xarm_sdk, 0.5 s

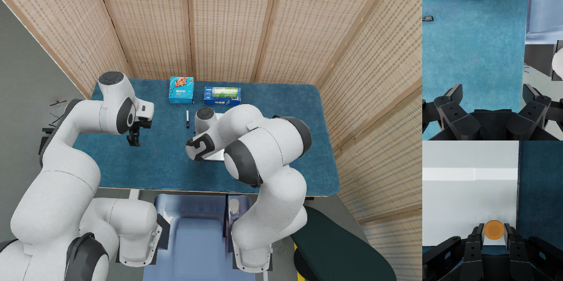R 395 -19 49, 0 -1 -100, -100 2 0, 28. L 324 244 299, -1 0 -100, -100 -1 1, 85. Camera -119 -45 1124, 47 0 -88, 4 -100 2
right.set_servo_cartesian([394.7, -19.3, 49.4, -179.8, -0.4, -91.0])
right.set_gripper_position(277)
left.set_servo_cartesian([324.4, 244.4, 299.3, 179.5, 0.0, -89.6])
left.set_gripper_position(850)

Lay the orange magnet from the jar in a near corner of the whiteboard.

right.set_servo_cartesian([392.9, -13.5, 31.9, -179.7, -0.3, -91.1])
right.set_gripper_position(1)
